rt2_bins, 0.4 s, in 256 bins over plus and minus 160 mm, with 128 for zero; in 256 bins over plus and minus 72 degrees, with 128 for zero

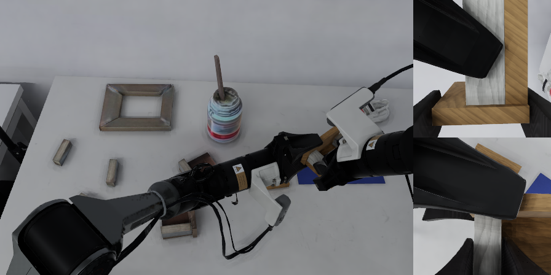R 322 -150 209, 38 32 -87, 65 -76 0, 17. L 356 -125 204, 40 -92 1, 1 -1 -100, 52. Camera -5 38 762, 56 3 -83, 6 -100 0

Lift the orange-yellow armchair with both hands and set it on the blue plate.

0 128 128 132 128 128 128 249 129 128 132 128 128 128 224
